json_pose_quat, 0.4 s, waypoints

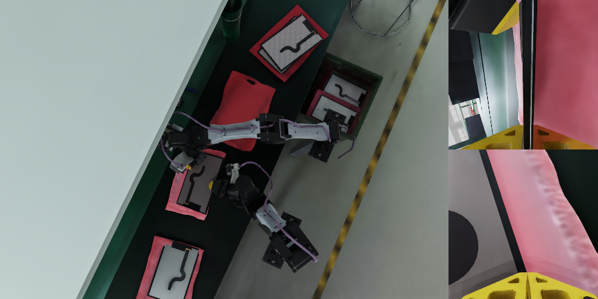R 459 117 26, 0 59 -81, 97 -20 -15, 0. L 340 151 67, 87 18 -45, -45 -6 -89, 3. Camera 291 136 1486, 4 -9 -99, -91 -42 0
{"right": {"position": [0.459, 0.117, 0.026], "rotation": [0.246, -0.751, -0.583, -0.189], "gripper": 0.000}, "left": {"position": [0.340, 0.151, 0.067], "rotation": [0.411, -0.651, 0.549, -0.325], "gripper": 0.003}}

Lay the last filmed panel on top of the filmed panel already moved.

{"right": {"position": [0.453, 0.114, 0.021], "rotation": [0.251, -0.756, -0.582, -0.167]}, "left": {"position": [0.342, 0.144, 0.063], "rotation": [0.395, -0.646, 0.564, -0.330], "gripper": 0.000}}
